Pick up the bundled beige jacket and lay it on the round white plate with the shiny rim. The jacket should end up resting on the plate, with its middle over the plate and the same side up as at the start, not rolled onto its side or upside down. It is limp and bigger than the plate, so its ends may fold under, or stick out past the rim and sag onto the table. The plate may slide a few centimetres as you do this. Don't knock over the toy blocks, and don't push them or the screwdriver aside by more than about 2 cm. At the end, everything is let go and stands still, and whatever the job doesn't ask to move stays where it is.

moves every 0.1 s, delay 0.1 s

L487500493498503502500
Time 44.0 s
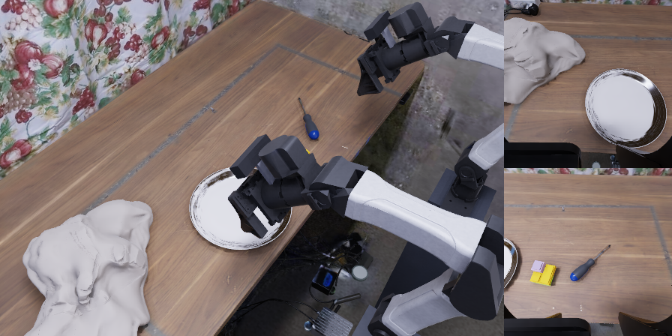C549 R574694482441570541556499583074 L501697381442571540556499583074

L474499486496506504500
L471499485496506504500
L467502488496510503493
L467507490495513503493
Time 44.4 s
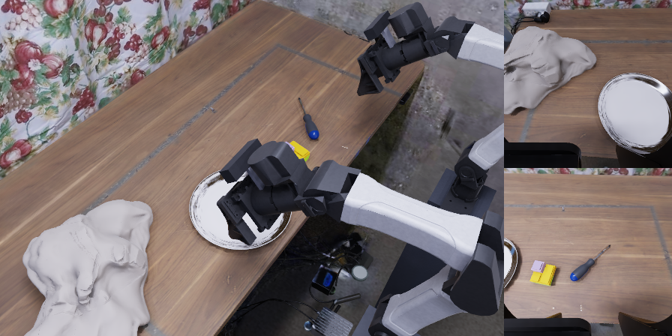C549 R574694482441570541556499583074 L493694375438569537556505583069

L466508490495514502500
L463507488494515503500
L462505489495516504500
L462505490495516504500
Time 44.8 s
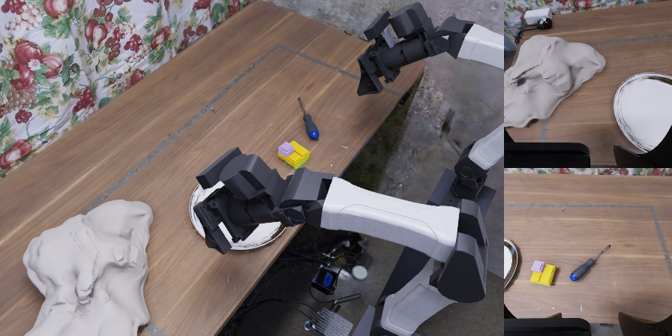C549 R574694482441570541556499583074 L480695368439569538562512578068

L462507489495515504493
L462508490495516504493
L462509490495515504500
L461509489495515504500
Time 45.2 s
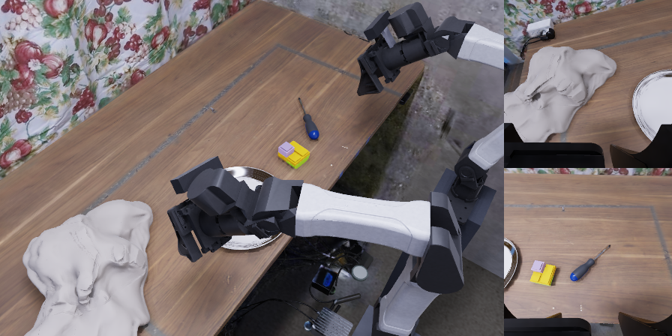C549 R574694482441570541556499583074 L468695362439568540568520570062

L460509489495515503500
L462510490496514503500
L463512489496514502493
L465515488495514501493
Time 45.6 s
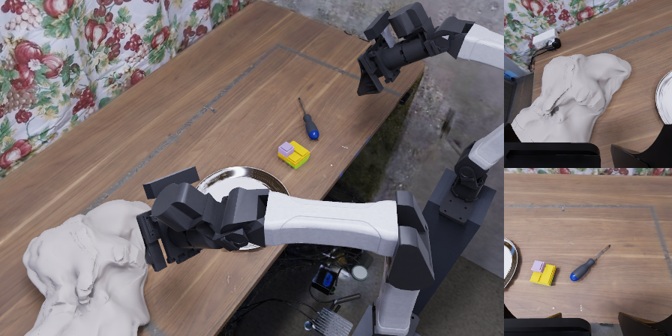C549 R574694482441570541556499583074 L454694356437566542573529562055

L465516489495514501500
L467519488495514500500
L470522488495514498500
L472523489496513497500
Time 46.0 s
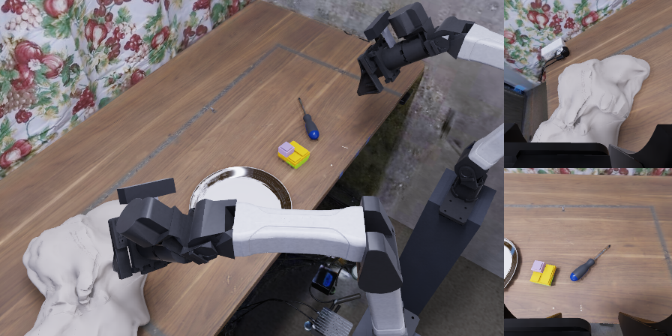C549 R574694482441570541556499583074 L439693351436563544575539553054

L483524494497510495500
L489525496498509494493
L493524498499509493493
L491524498499508494500
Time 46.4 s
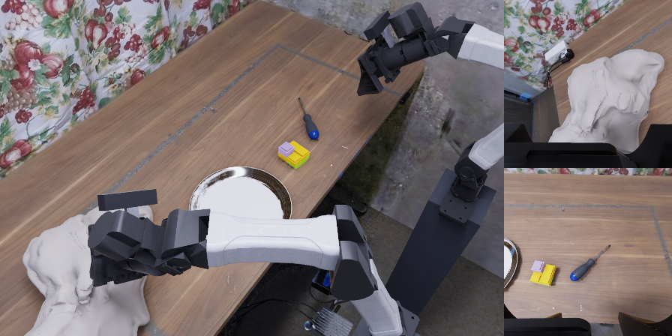C549 R574694482441570541556499583074 L431693348436562546577544546045

L493526496499507493500
L496528497500506492500
L497527499500506492500
L499527499501505492500
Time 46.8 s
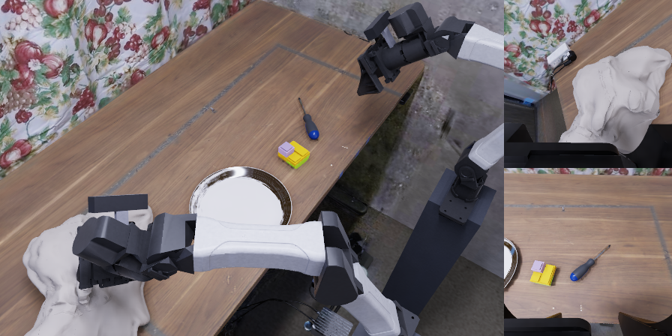C549 R574694482441570541556499583074 L426693346437562546577547542048

L499526500501505492500
L499526499501505492500
L499526499501504492500
L502527500501504491500
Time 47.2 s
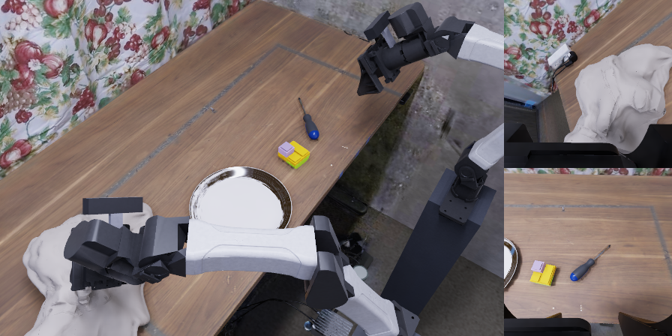C549 R574694482441570541556499583074 L424692345437562547577549540048

L505527502502503491500
L506527503502503491500
L507527503502503491500
L506527503502503491500
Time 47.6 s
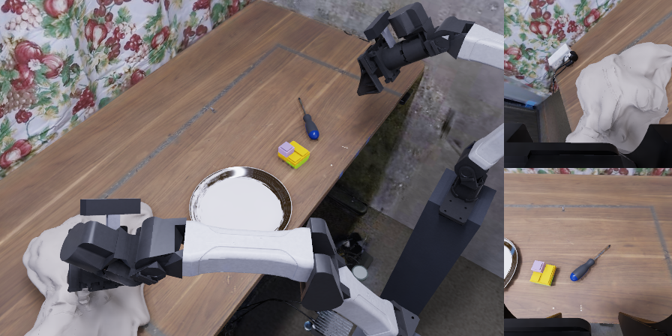C549 R574694482441570541556499583074 L423693345437562547578549540048

L507527503502503491500
L506525502502502491500
L504519501501501494500
L503510500501501496500
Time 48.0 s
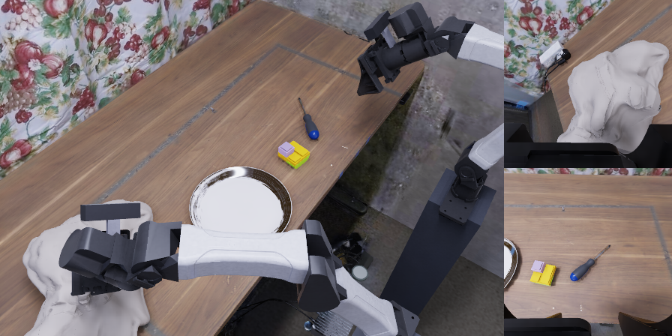C549 R574694482441570541556499583074 L425699345443566549582542539048

hold
hold
L498497500
L498497500
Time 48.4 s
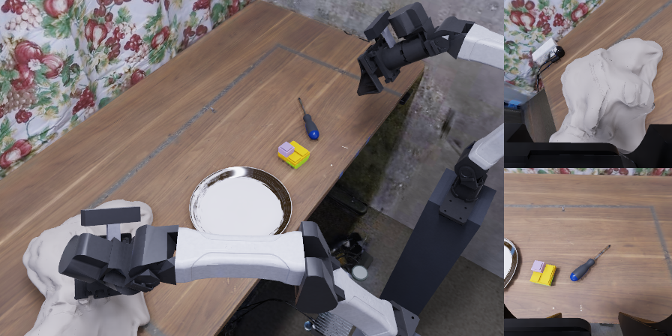C549 R574694482441570541556499583074 L426700345445567550583540538048

L498497500
L498497500
L498497500
L499497500
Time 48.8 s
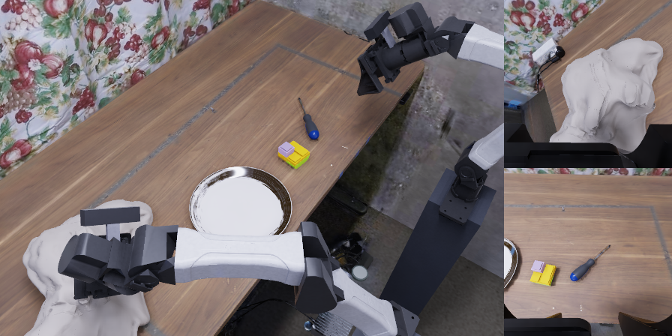C549 R574694482441570541556499583074 L425699345444566550583541538048

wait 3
L492509507
L484517514
L478528518500499501500
L476535520
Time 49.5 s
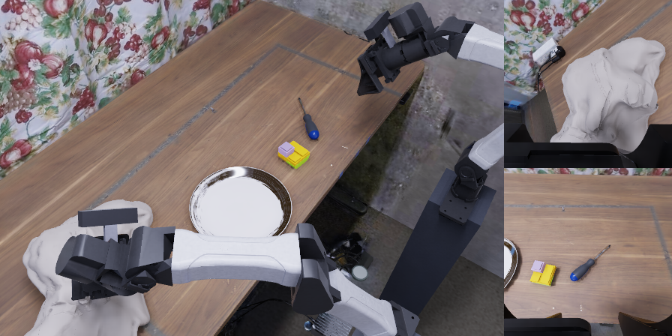C549 R574694482441570541556499583074 L423704346445567550583540538048

L480531518499498503500
L484529512499497503500
L488527505499496503500
L489526500499496502500
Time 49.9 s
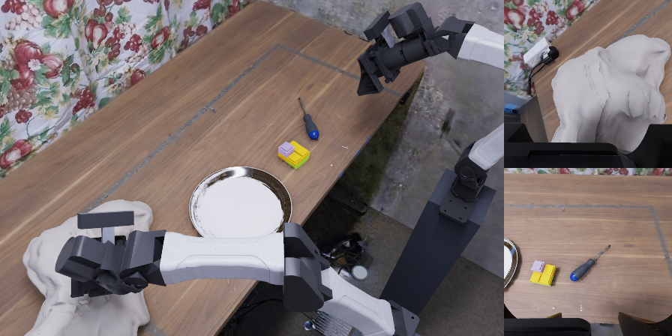C549 R574694482441570541556499583074 L420713351446566551584540537048

L494524499498496500500
L500525498498496497500
L504530497497496493500
L506530497497496492500
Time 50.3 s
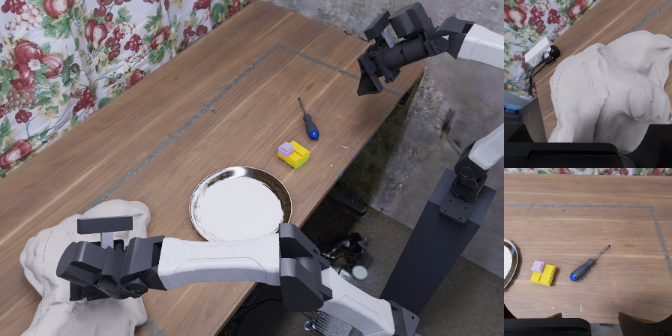C549 R574694482441570541556499583074 L418714352444564552582542538048

L509534497497496491500
L510537497497496490500
L511540496497496488500
L512543496497496487500
L513545496496496487500
L514548496496496486500
L515550496496495485500
L515550496496496485460
L515549496496496485460
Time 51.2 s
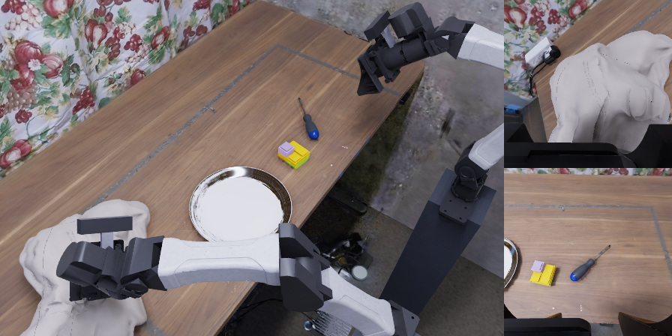C549 R574694482441570541556499583074 L418715352444565552583541538034

L514547496496496486466
L517550497497496484486
L517551498497496484488
L517551498497496484488
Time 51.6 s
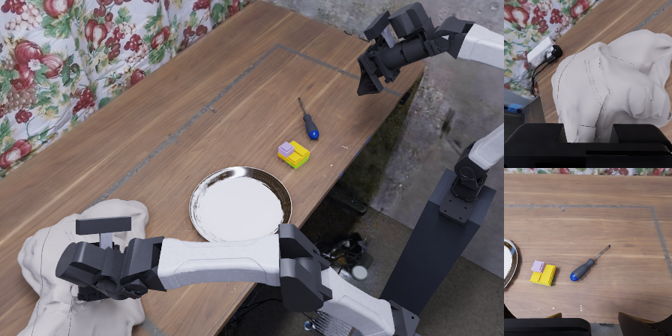C549 R574694482441570541556499583074 L417714351443564551582542539012

L517551498496497484488
L517551498496497484490
L517551498497497484490
L517551498496497484490
L517551498496497484490
L517551498496497484490
L517551498496497484490
L517551498496497484490
L517551498496497484490
L515534497498497487490
L514517496499498490490
L514494495501500495490
L513472494503501499490
L520452496506504502490
L526432494508505506490
L535416493509505509490
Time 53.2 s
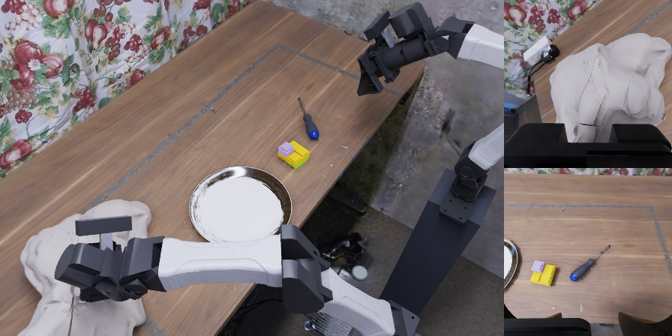C549 R574694482441570541556499583074 L421712350447565554585536539011

L529419497507505511490
L520429503505505513491
L523424506505506514492
L531420511504504512492
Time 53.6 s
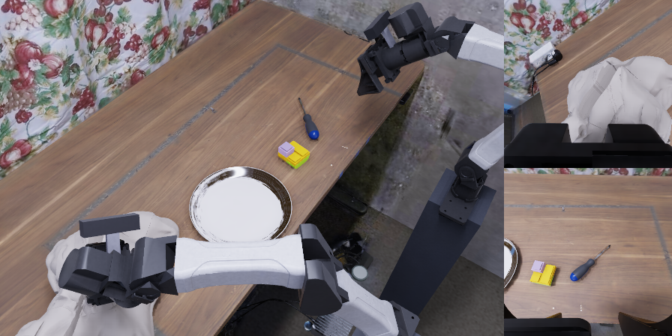C549 R574694482441570541556499583074 L427701345446563557584535541008

L528426512504503512492
L520430512503503513492
L523421514503501514492
L518432513503501513492
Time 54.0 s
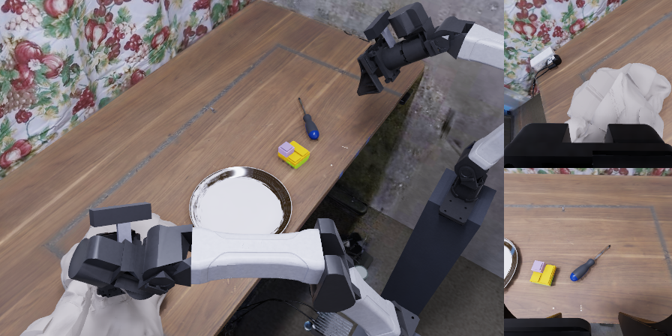C549 R574694482441570541556499583074 L434694346447563557585533541008

L522430523501497513492
L517431521500498515492
L521428528498494515492
L525432531497491513492
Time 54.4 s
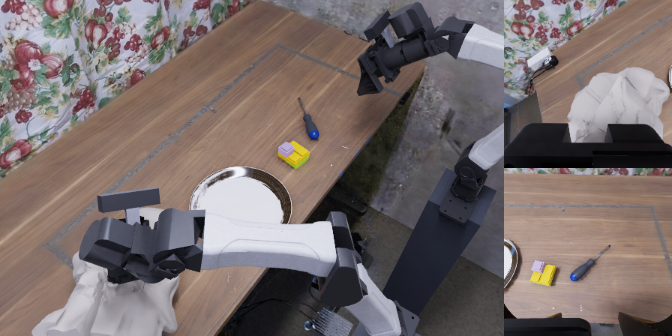C549 R574694482441570541556499583074 L439687351447564556584533542008

L520442523497490512492
L522450525499489511492
L521457525500488511492
L522458528500486512492
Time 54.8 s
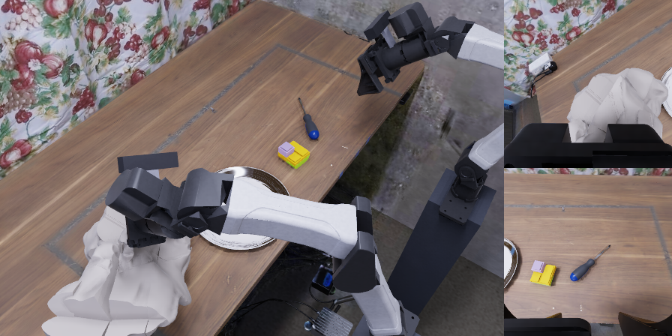C549 R574694482441570541556499583074 L447683361446568550583532546008

L512454523501488515492
L509449527502487519492
L508448527503485520492
L510450530503483520492
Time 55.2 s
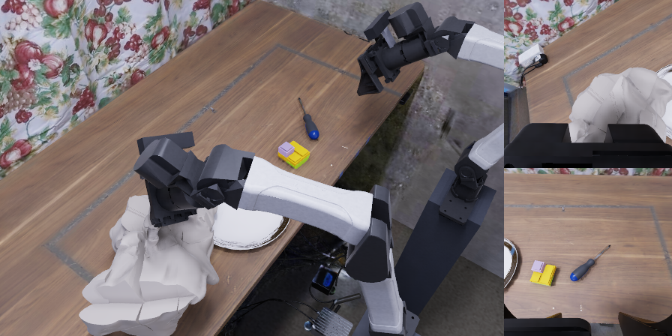C549 R574694482441570541556499583074 L455685371445572542580532550008

L505449523504486520492
L505450524505485520492
L507452524505483519492
L510454528505481518492
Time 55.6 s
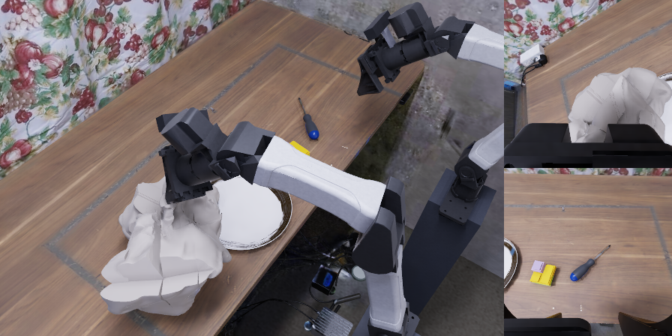C549 R574694482441570541556499583074 L460684382440572535575536555008

L508453522506484518492
L509454524507484518492
L509455525508483517492
L510457529507482517492
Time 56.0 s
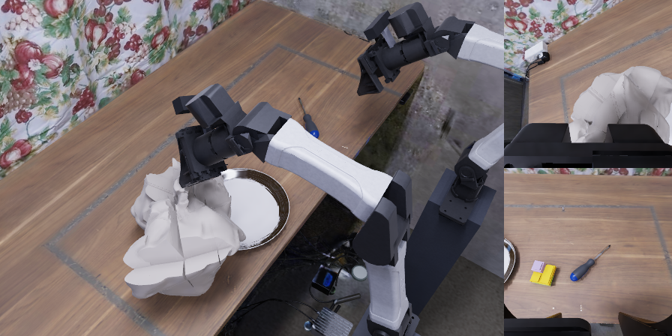C549 R574694482441570541556499583074 L466683392435571527569540561008

L506458524508485516492
L505463524507484515492
L506470524506483513492
L509473528506482512492
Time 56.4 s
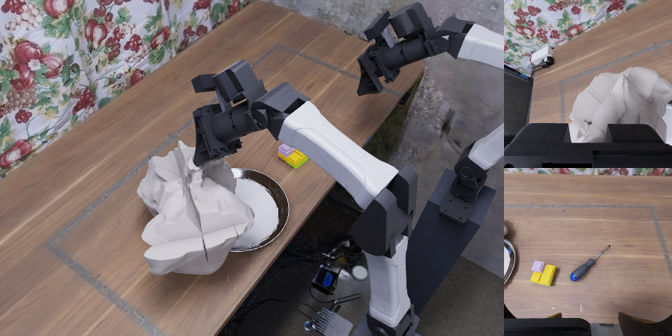C549 R574694482441570541556499583074 L472680403430567523562542567008

L508473522505485512492
L511473522507487513492
L511472521508488514492
L512471524509488515492
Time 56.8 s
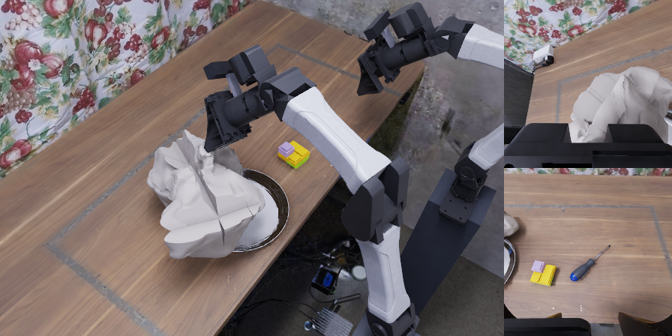C549 R574694482441570541556499583074 L477682413427566518556544570008

L508470522509489515492
L506471521509491515492
L503470516509492515492
L501469513509492515492
